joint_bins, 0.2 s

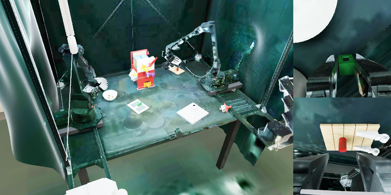R joints -48 16 25 -28 66 -49, 300 -320 59, 14 -48 -87, 96 30 -1, 44. L joints 65 -3 56 1 37 111, 206 377 16, 0 1 -100, -67 74 1, 22. Camera -1021 484 936, 73 -30 -62, -38 -93 0

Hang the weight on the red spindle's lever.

128 128 128 128 128 128 207 125 107 121 126 152 123 0
